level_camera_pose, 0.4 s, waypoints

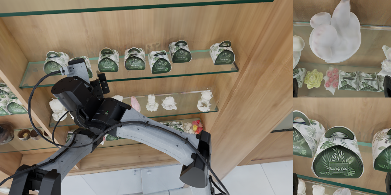R -205 450 439, -29 21 93, 95 -4 31, 97. L -209 731 483, -18 60 78, 98 1 21, 97. Camera 761, 0 78 62, 100 0 0
R449612360471521593595496531097 L448683371482560578598501521097

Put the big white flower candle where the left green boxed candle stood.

R450611355470521593595498531098 L448679366481558579597500523098
